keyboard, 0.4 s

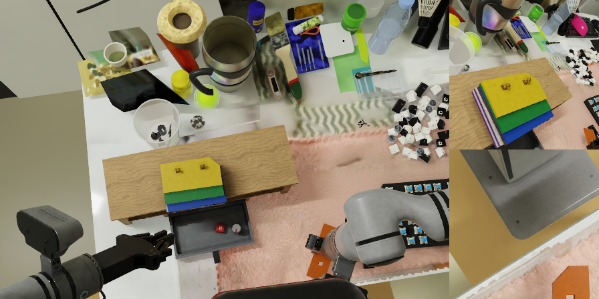R 187 940 65, 0 100 0, -93 0 37, 34. L -97 794 74, 65 64 40, 76 -54 -37, 11. Camera 989, 0 96 27, 100 0 0

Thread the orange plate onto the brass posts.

R> a37 r63 w9 q29 x34 L> x1
